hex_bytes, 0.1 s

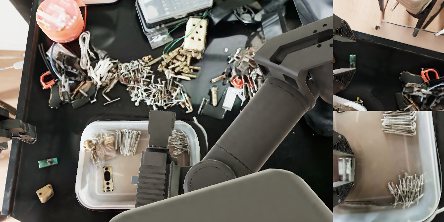R -11 778 23, 0 100 0, 100 0 -10, 45. L -308 689 110, 0 100 0, 98 0 22, 49. Camera 802, 0 97 24, 100 0 0

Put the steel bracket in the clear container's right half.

800800800800800800FFF8008008008008008008B3
